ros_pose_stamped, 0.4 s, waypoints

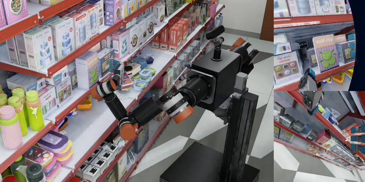R 566 -491 -278, 69 14 -71, -15 99 5, 141, tips -102 -34 150, -164 -200 127, -135 -219 125, -105 -237 123. L 607 459 128, 92 39 0, 37 -87 32, 145, tips -104 35 147, -157 205 127, -127 222 126, -95 234 127. Base. Head 0 30. Camera -794 1922 1256, 52 -67 -52, -79 -61 0
right_pose: {position: {x: 0.5659, y: -0.4914, z: -0.2782}, orientation: {x: -0.061, y: 0.923, z: 0.050, w: 0.377}}
right_gripper: {position: 0.1415}
right_thumb: {thumb_x: -0.1016, thumb_y: -0.0337, thumb_z: 0.1495}
right_index: {index_x: -0.1637, index_y: -0.2003, index_z: 0.1269}
right_middle: {middle_x: -0.1347, middle_y: -0.2189, middle_z: 0.1249}
right_ring: {ring_x: -0.1052, ring_y: -0.2367, ring_z: 0.1227}
left_pose: {position: {x: 0.6072, y: 0.4595, z: 0.1284}, orientation: {x: -0.659, y: -0.253, z: -0.708, w: 0.026}}
left_gripper: {position: 0.1446}
left_thumb: {thumb_x: -0.1042, thumb_y: 0.0354, thumb_z: 0.1471}
left_index: {index_x: -0.1572, index_y: 0.2050, index_z: 0.1268}
left_middle: {middle_x: -0.1269, middle_y: 0.2217, middle_z: 0.1261}
left_ring: {ring_x: -0.0946, ring_y: 0.2344, ring_z: 0.1267}
base: {forward: 0.0000, left: 0.0000, turn_left: 0.000}
head: {pan: 0.000, tilt: 0.524}

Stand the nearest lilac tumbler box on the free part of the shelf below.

right_pose: {position: {x: 0.5659, y: -0.4913, z: -0.2782}, orientation: {x: -0.061, y: 0.923, z: 0.050, w: 0.377}}
right_index: {index_x: -0.1638, index_y: -0.2004, index_z: 0.1268}
left_pose: {position: {x: 0.6074, y: 0.4596, z: 0.1282}, orientation: {x: -0.659, y: -0.253, z: -0.708, w: 0.027}}
left_gripper: {position: 0.1445}
left_thumb: {thumb_x: -0.1044, thumb_y: 0.0355, thumb_z: 0.1471}
left_index: {index_x: -0.1570, index_y: 0.2048, index_z: 0.1269}
left_middle: {middle_x: -0.1268, middle_y: 0.2215, middle_z: 0.1262}
left_ring: {ring_x: -0.0946, ring_y: 0.2345, ring_z: 0.1267}
base: {forward: 0.0034, left: -0.0033, turn_left: -0.004}
